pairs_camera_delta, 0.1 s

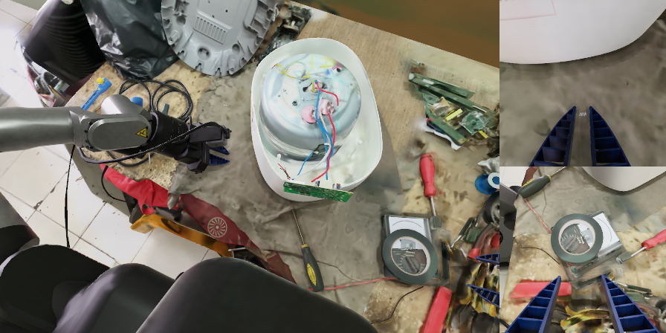R 454 212 600, -51 1 86, 48 -83 29, 54. L -68 -25 806, 64 24 73, 2 94 -33, 18. Camera 769, 0 -33 -95

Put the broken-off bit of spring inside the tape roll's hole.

R: position x=+0 y=+0 z=+0 grip=+1 | L: position x=-1 y=+1 z=+5 rotation rx=+0.0 ry=-0.2 rz=-0.1 grip=-1
